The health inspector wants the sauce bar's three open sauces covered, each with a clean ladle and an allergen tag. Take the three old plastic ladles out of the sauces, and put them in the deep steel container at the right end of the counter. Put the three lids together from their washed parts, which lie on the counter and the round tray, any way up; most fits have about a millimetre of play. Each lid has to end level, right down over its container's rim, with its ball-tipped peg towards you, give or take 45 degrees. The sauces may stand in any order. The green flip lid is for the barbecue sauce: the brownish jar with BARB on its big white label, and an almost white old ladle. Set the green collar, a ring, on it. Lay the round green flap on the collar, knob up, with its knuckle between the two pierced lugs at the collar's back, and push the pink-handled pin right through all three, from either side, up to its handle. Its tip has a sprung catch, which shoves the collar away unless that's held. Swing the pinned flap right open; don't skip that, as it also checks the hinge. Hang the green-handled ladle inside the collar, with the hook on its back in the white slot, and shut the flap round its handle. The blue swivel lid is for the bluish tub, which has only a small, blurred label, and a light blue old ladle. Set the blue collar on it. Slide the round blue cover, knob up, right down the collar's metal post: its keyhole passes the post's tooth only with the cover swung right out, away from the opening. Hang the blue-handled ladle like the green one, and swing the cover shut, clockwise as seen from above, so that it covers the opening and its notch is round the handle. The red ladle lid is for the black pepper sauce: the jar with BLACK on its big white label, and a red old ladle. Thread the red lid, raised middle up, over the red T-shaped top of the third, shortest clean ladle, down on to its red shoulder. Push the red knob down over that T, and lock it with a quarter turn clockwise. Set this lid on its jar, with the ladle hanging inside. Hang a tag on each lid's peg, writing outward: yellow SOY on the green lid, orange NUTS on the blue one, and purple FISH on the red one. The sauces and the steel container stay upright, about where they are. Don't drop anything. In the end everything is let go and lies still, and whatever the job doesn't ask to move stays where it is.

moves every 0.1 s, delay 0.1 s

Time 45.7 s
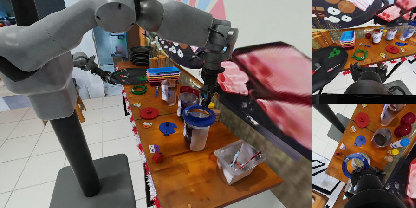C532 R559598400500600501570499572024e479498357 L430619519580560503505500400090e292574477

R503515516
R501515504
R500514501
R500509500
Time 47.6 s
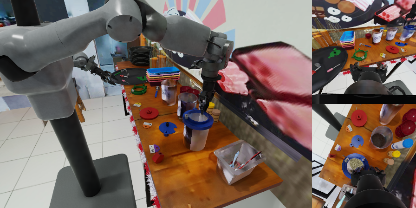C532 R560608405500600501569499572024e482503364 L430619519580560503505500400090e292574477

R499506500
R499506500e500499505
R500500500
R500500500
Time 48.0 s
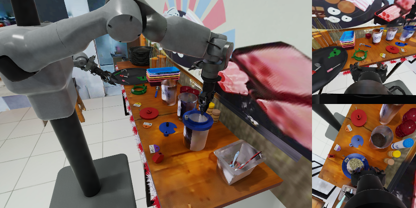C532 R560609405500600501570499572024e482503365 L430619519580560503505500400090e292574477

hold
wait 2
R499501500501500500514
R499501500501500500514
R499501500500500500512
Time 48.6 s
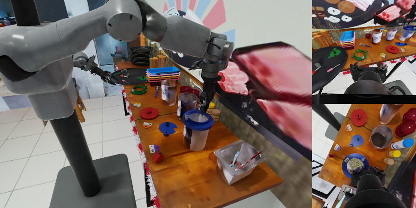C532 R560609405500600501569499572029e482503365 L430619519580560503505500400090e292574477

hold
hold
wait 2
R500488500
R499477500
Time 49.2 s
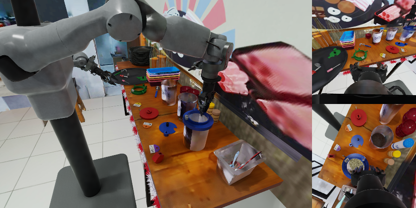C532 R560609405500600501569499572036e481502365 L430619519580560503505500400090e292574477

R498465503
R495461505501498499500
R486467509499494496500
R476474513498492495500
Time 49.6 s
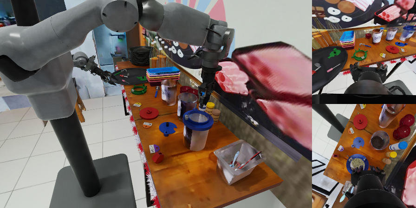C532 R557595406503600500567498574036e477493363 L430619519580560503505500400090e292574477

R460488520496487493500
R452497524495484491500
R441507527494482491500
R441512527494482491500
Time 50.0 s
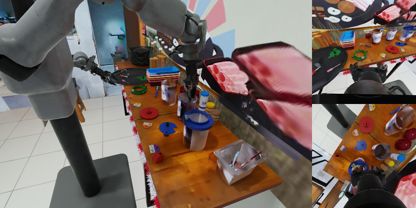C532 R540594415516599495551496586036e470480362 L430619519580560503505500400090e292574477

R444525525494483492496
R449535523494484492500
R458546518495487495500e511514513
R466551514496490497500e520527511
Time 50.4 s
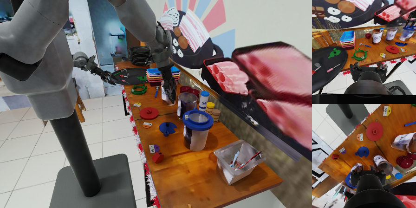C532 R523606424531595492531498595034e467476367 L430619519580560503505500400090e292574477

R474550511498494499500
R478544508498495500500
R486531506499496500500e515524504
R490523503499497500500e514523497
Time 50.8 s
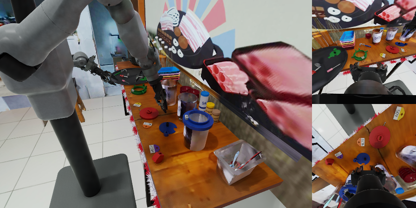C532 R516621427533594492525499597034e472483371 L430619519580560503505500400090e292574477

R493513503
R495505501
hold
hold
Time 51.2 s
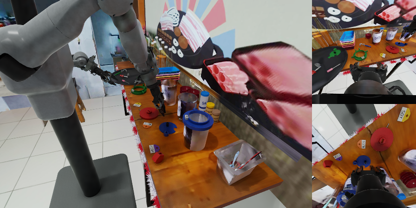C532 R514626427533594492524500597034e476489370 L430619519580560503505500400090e292574477

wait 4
R502511499
R504523498500500501500
R505532495
R506534494499500502500e514532496
R505529495e513530493
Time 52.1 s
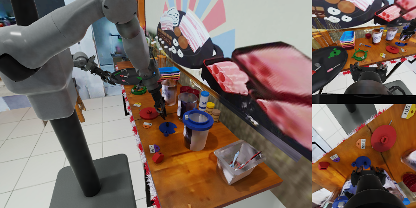C532 R516634427533594493523500597034e478494371 L430619519580560503505500400090e292574477

R503524497
R503517499
R504514499
R502509498500500500467e504511496
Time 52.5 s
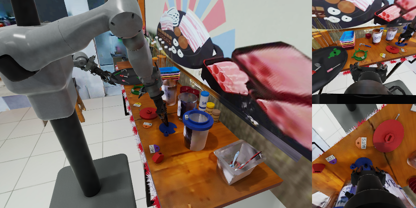C532 R518642426532595492524500597034e481502370 L430619519580560503505500400090e292574477

R501505499500500500467e503508495
R499502500500500501478
R499502500500500501486
R499502500500500500486
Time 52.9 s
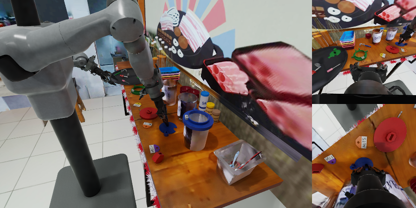C532 R518643426532595492523500597015e482504369 L430619519580560503505500400090e292574477

R499502500500500500486
R499502500
R499502500
R499502500
R499502500
R499502500
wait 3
R499490500
R499478500
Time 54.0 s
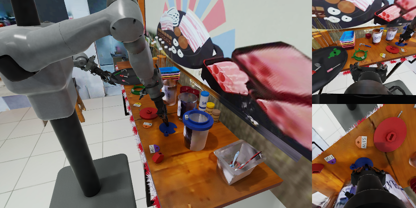C532 R518643425531595492523501597015e481503368 L430619519580560503505500400090e292574477

R502462501
R504454502
R508444503e489473478
R511437503501499499490e487472475
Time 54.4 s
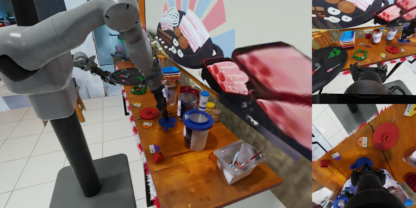C532 R518627425530595491523502597015e478494364 L430619519580560503505500400090e292574477

R515432504502498498490
R517430502502497498490
R523433502501496498490
R531436503501495498490
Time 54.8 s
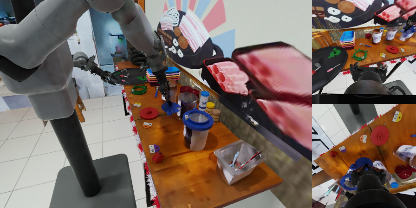C532 R523602425531595493517502599015e473485356 L430619519580560503505500400090e292574477

R540449504501493498490
R546460503501493498490
R544476501501493498490
R539487502501494498490
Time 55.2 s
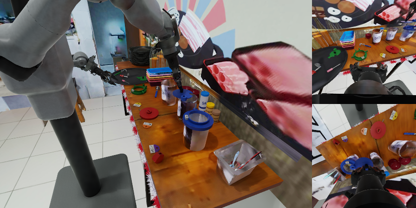C532 R537587427533594497506501600015e470481354 L430619519580560503505500400090e292574477

R528505501501495499490
R523516501500496499490
R511521498
R504519498
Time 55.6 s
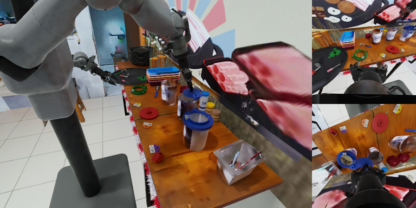C532 R548590427534594500499500600015e473485356 L430619519580560503505500400090e292574477

R501510500
R500503500
hold
hold
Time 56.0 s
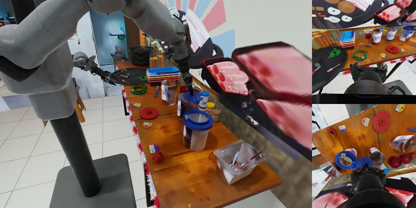C532 R548593427534594500499500600015e474487356 L430619519580560503505500400090e292574477

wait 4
R501500499500500501490
R502501499501501503490
R501504499
R500507500
R499508501
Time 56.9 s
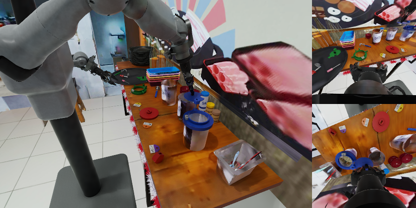C532 R549593427532595500500500600015e474487357 L430619519580560503505500400090e292574477

R499508500
R499508500
R499508500
R498509500
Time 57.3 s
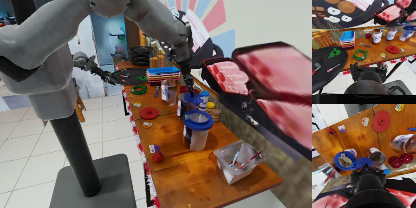C532 R549595427532595501500499600015e475488357 L430619519580560503505500400090e292574477

R498509500
R498509500
R498508500
R498508500
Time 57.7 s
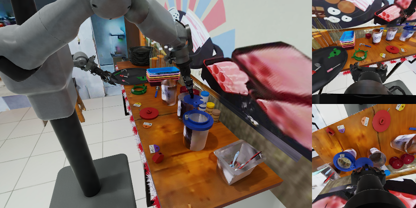C532 R549597427532595501500499600015e476489357 L430619519580560503505500400090e292574477

R499509500
R498509500
R498508500
R499508500
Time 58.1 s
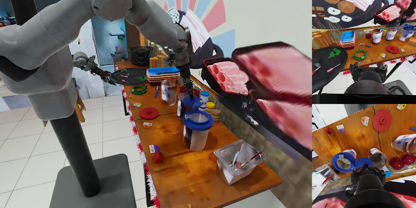C532 R549600427532595501500499600015e476490358 L430619519580560503505500400090e292574477

R499508500
R498507499
R499504500
R498504500
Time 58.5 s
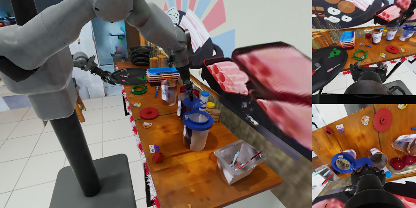C532 R549601427532595501500499600015e476491358 L430619519580560503505500400090e292574477

R498504500
R498504499
R498504499
R498504500
R498504500
R498504500
R498504500
R498504500
R500500500
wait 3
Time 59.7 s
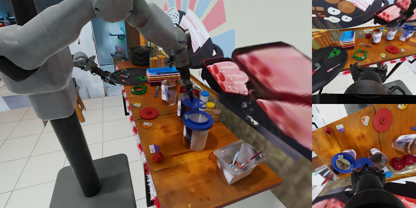C532 R549601427532595501500500600015e476491358 L430619519580560503505500400090e292574477

hold
R499500500500500500518
R500500500500500500518
R500500500500500500515
R500500500500500500505
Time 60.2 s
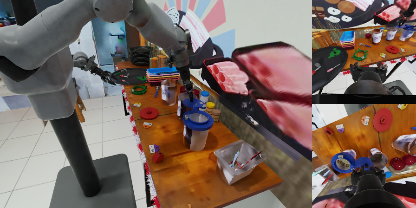C532 R549601427532595501500500600030e476491358 L430619519580560503505500400090e293574477

hold
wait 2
R497491500 L510502501507505500495
R495482500 L520504502513510499495
R495473501 L528506502517515499489
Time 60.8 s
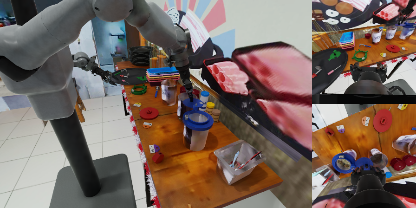C532 R548599427532595500500500600031e476490357 L434619520581559504497510401086e294574484

R495471501 L531508503520517499492e513493553
R495470501 L533508503521517499488e516492555
R494470501 L531510502521517500491
R496475501 L532509502521517500487
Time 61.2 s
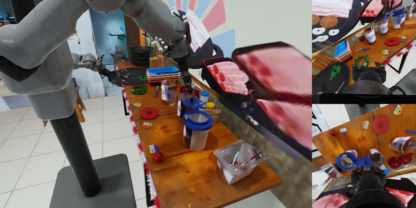C532 R546589427532595500500500600031e473485355 L447622521582557501474540412073e301572503

R497480501 L532509503521517499491
R498489500 L533508503521517499488
R499494501 L532509503521516500491
L533508503521517499487
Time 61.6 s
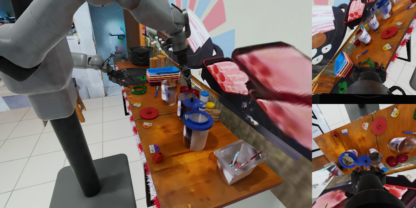C532 R545584427532595500500500600031e471483354 L461624523583556499456565438059e312569522

L532509503521517499491
L531510506521516500488
L532509505521517500492
L533508505521517499488
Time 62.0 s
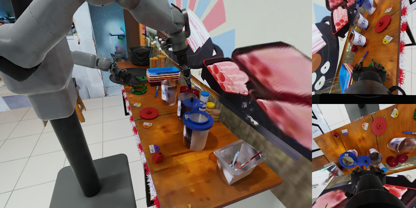C532 R545584427532595500500500600031e471482354 L474627524583556495445579474045e327566535

L533509505521516499491
L531509505520515500488
L530507505519515499492
L524505505515512499491
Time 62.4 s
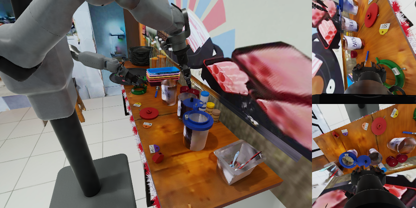C532 R545583427532595500500500600031e471482354 L487630525582556492445583512032e339568539

L518506504512508500495
L510503502506504500500
L503502500
hold
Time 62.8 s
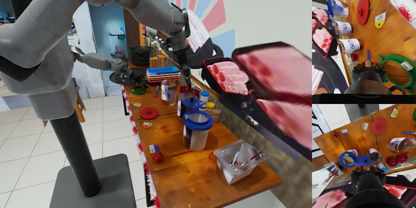C532 R545583427532595500500500600031e471482354 L492631526582557492446581525028e344571540

hold
hold
R489506506505501504500 L492495501
R478511512510502509500 L485490501
R467518517516505514500 L481485502
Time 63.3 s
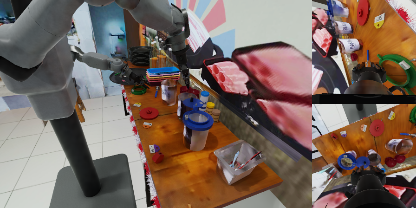C532 R542584429528596505501495600031e471483352 L490630527582557492446581524028e342569541

R460523522519506518500 L479484500
R462526524519509519500 L483487500
R466527526518511519500 L488491499
R469528528517513518500 L494495499
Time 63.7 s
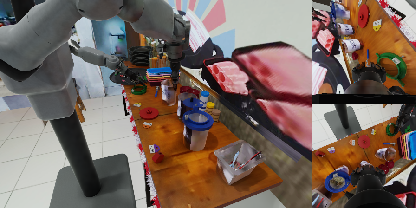C532 R527592439507595529515470594031e474491344 L483625528582557492446581524028e337558544

R472528529516515518500 L499498499
R473528529515516519500
R475529529515516518500
R476529530514517518500
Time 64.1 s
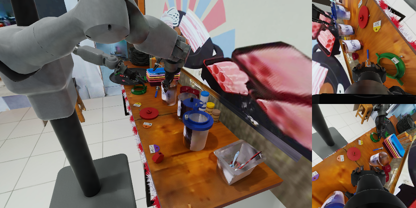C532 R516601453492585552545457578031e477502340 L482624527582557492446581524028e337556544

R475529529514517518500
R476529530514517518500
R476530530513517519500
R477530531512517519500
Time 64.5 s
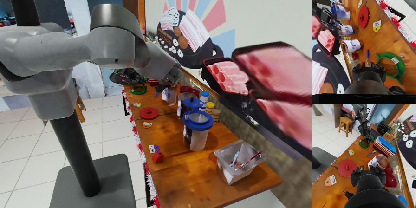C532 R507612468489567573576458550031e480518338 L482624527582557492446581524028e337556544

R477530532512517518500
R479530533511518518500
R478531534510518519500
R482530536508519519500
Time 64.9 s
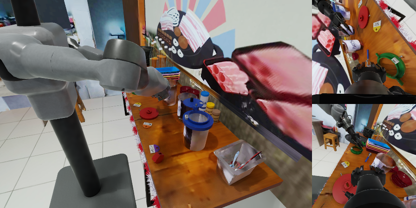C532 R501621482496551586594474520031e482534341 L482624527582557492446581524028e337556544

R485531537506519519500
R491528537503518518500
R496526536501517517500
R498517529500512512500
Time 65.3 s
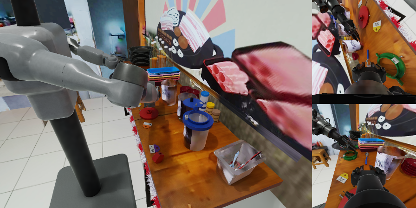C532 R500631495509547588600499491031e482547349 L482624527582557492446581524028e337556544

R497513521500508508500
R499507510500504504500
R498505504
R500503501
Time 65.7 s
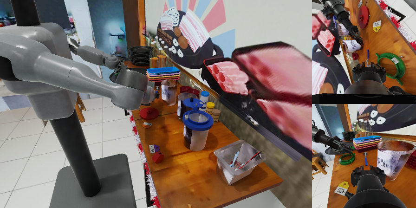C532 R500634500511548587599506484031e482552355 L482624527582557492446581524028e337556544

R499502500
R498502500
R498502500
R499502500
R499502500
R499502500
R499502500
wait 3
